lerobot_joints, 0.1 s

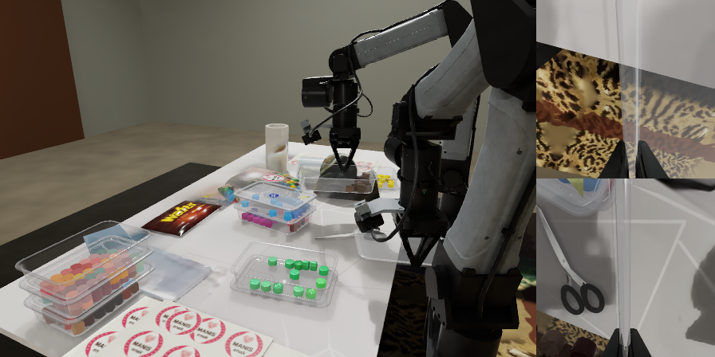R joints 0 91 69 -74 -14 -16, 251 -188 127, -9 25 -97, 25 -93 -26, 5. L joints -66 79 44 -58 3 -82, 70 51 58, -7 2 -100, 28 -96 -4, 8. Camera 75 653 394, 38 -86 -33, -92 -40 0
{"right_j1.pos": 0.2, "right_j2.pos": 90.5, "right_j3.pos": 69.3, "right_j4.pos": -73.9, "right_j5.pos": -14.2, "right_j6.pos": -15.9, "right_grip.pos": 5, "left_j1.pos": -65.6, "left_j2.pos": 78.8, "left_j3.pos": 43.7, "left_j4.pos": -57.6, "left_j5.pos": 3.3, "left_j6.pos": -82.4, "left_grip.pos": 8}

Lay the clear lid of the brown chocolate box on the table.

{"right_j1.pos": 0.2, "right_j2.pos": 90.5, "right_j3.pos": 69.3, "right_j4.pos": -73.9, "right_j5.pos": -14.2, "right_j6.pos": -15.9, "right_grip.pos": 4, "left_j1.pos": -56.6, "left_j2.pos": 85.7, "left_j3.pos": 46.8, "left_j4.pos": -54.8, "left_j5.pos": 7.3, "left_j6.pos": -71.7, "left_grip.pos": 4}
